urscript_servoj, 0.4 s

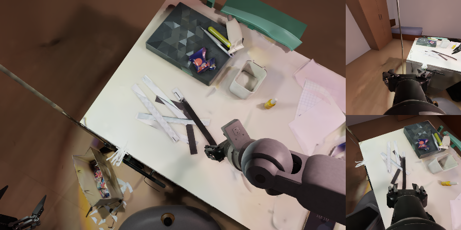R joints 10 33 -77 117 109 -38 41, 415 -165 66, 31 16 -94, 50 -87 1, 63. L joints 130 -70 -73 -135 -28 31 30, 297 343 155, 77 -21 -60, -27 -96 -1, 102. Camera 303 -30 890, 23 -1 -97, -5 -100 0
servoj([0.1708, 0.5758, -1.3429, 2.0369, 1.9097, -0.6692, 0.7095]) # right
rq_move(97) # right
servoj([2.2655, -1.2303, -1.2800, -2.3638, -0.4810, 0.5326, 0.5220]) # left
rq_move(0) # left

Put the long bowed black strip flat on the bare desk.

rq_move(119) # right
